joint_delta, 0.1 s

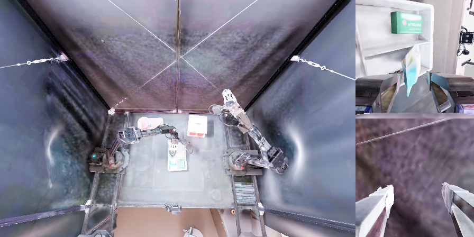R joints -47 -25 6 -38 62 -73, 345 -312 445, 86 4 -51, 43 48 76, 46. L joints 25 33 -4 -42 82 35, 29 29 77, -70 -2 -71, -71 0 70, 34. Camera -202 0 1256, 42 -1 -91, 1 -100 1

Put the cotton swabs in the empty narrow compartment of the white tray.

R500500500500500500501 L514523500503496512502
